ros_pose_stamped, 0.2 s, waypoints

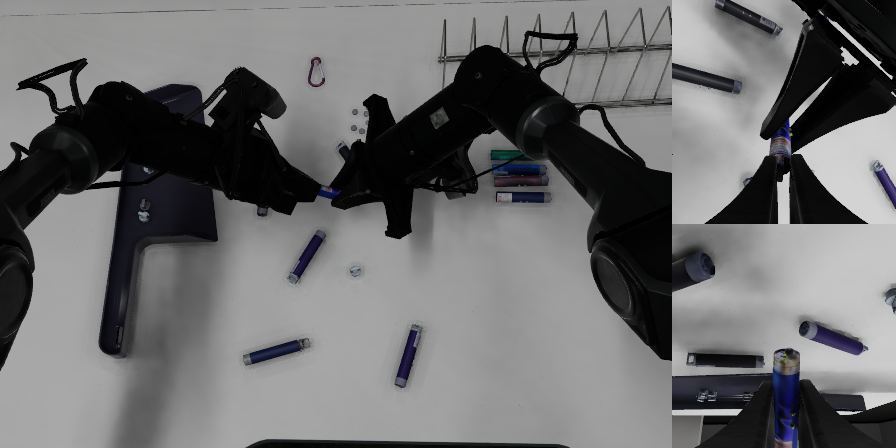R 397 47 67, -12 68 -72, -99 -16 2, 12. L 389 87 100, 8 -69 -72, -69 -56 46, 7. Camera 0 -18 863, 41 8 -91, 3 -100 -8
right_pose: {position: {x: 0.3973, y: 0.0468, z: 0.0671}, orientation: {x: -0.703, y: 0.605, z: 0.290, w: 0.235}}
right_gripper: {position: 0.0125}
left_pose: {position: {x: 0.3893, y: 0.0873, z: 0.0996}, orientation: {x: 0.865, y: -0.332, z: 0.175, w: 0.333}}
left_gripper: {position: 0.0070}

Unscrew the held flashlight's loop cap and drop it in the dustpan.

right_pose: {position: {x: 0.3975, y: 0.0468, z: 0.0671}, orientation: {x: -0.703, y: 0.605, z: 0.290, w: 0.235}}
right_gripper: {position: 0.0000}
left_pose: {position: {x: 0.3910, y: 0.0841, z: 0.0967}, orientation: {x: 0.866, y: -0.332, z: 0.176, w: 0.332}}
left_gripper: {position: 0.0061}
